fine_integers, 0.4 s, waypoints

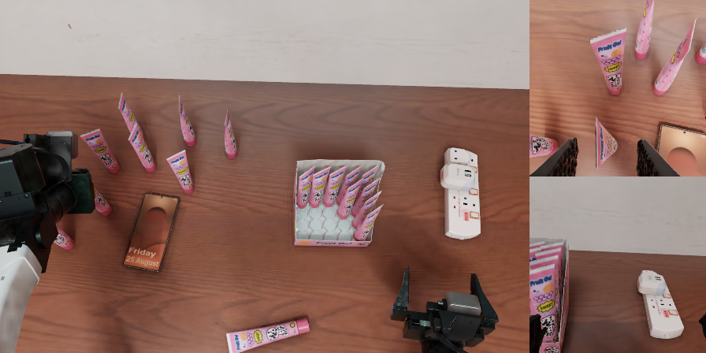R 242 -267 196, 99 -12 -6, -11 -98 15, 96. L 400 342 192, 71 7 -70, 7 -100 -3, 33. Camera 75 -4 878, 44 2 -90, 4 -100 0
24206,-26728,19588,21632,322,20133,9560,40023,34210,19234,-28389,-802,-11991,3323

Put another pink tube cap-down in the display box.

24207,-26723,19592,21626,319,20150,9560,40735,35607,14698,-29022,-1391,-10804,3404
